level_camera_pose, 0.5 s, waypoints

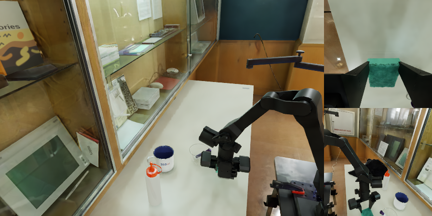R 217 675 647, 8 96 27, -96 0 26, 49. Camera 738, -3 49 87, 100 6 0
R554669412508596527404500526049

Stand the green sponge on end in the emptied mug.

R551643416508596527404500526046
